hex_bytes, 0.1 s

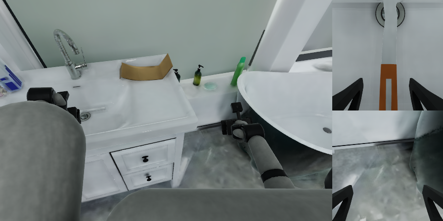R 331 637 515, 11 69 72, 98 -17 2, 89. L -414 558 461, -9 92 38, 97 0 23, 59. Base. Camera 490, 0 72 69, 100 0 0

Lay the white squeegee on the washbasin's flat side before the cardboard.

80080080080080080002080D80081480280D805C88800800800
